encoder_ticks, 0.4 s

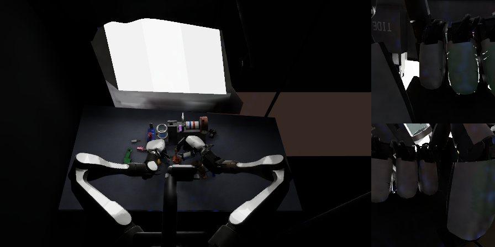R joints -43 -76 62 23 45 -42, 406 21 91, -17 96 -21, -98 -18 -6, 8, tips 30 89 67, 32 55 71, 19 75 5, 35 73 -7, 50 72 -24. L joints 40 -73 52 100 62 -76, 422 83 20, 22 -74 -63, 95 31 -2, 28, tips 38 -105 66, 38 -52 69, 19 -76 8, 34 -73 -5, 46 -74 -24. Camera -130 -3 1137, 57 -1 -82, 0 -100 2
1553,1184,2757,2310,2555,1570,8,30,89,67,32,55,71,19,75,5,35,73,-7,50,72,-24,2509,1216,2638,3185,2753,1182,28,38,-105,66,38,-52,69,19,-76,8,34,-73,-5,46,-74,-24

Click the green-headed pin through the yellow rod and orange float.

1549,1184,2760,2306,2547,1567,0,30,89,67,32,55,72,19,75,5,35,73,-7,50,72,-24,2509,1192,2652,3183,2766,1183,7,39,-97,65,37,-57,67,19,-76,8,34,-73,-5,46,-74,-24
